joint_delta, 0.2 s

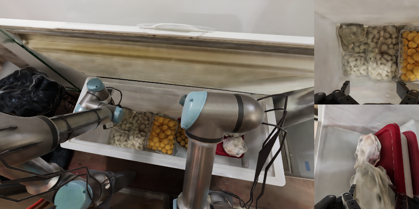R joints 92 -36 108 -128 -145 31, 464 -362 490, -29 -83 -48, 2 50 -87, 62. L joints 79 -68 128 -142 -91 -189, 433 346 571, -14 0 -99, -2 -100 0, 87. Camera 182 -47 1456, 36 12 -92, 15 -99 -7

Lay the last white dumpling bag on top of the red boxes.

R508462527458529453501 L500500500500500500499
